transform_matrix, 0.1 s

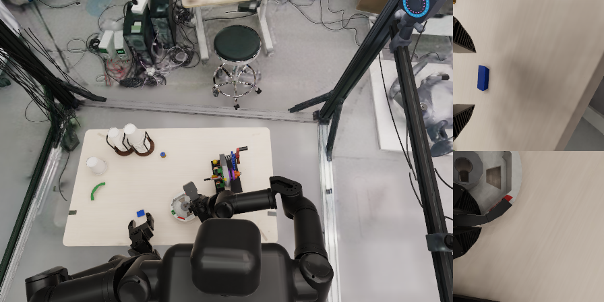R 320 146 18, 42 26 -87, 52 -86 0, 14. L 230 399 19, 63 32 -71, -46 89 0, 59. Camera 48 -5 1288, 38 0 -93, 0 -100 -1
right matrix: 0.744 0.515 0.425 0.320 0.447 -0.857 0.256 0.146 0.496 -0.001 -0.868 0.018; gripper: 0.014
left matrix: -0.630 -0.458 0.627 0.230 -0.328 0.889 0.320 0.399 -0.704 -0.004 -0.710 0.019; gripper: 0.059

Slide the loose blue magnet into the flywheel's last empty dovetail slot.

right matrix: 0.745 0.515 0.425 0.320 0.447 -0.857 0.256 0.146 0.496 -0.001 -0.868 0.018; gripper: 0.000
left matrix: -0.641 -0.426 0.638 0.234 -0.305 0.904 0.298 0.403 -0.704 -0.003 -0.710 0.013; gripper: 0.060
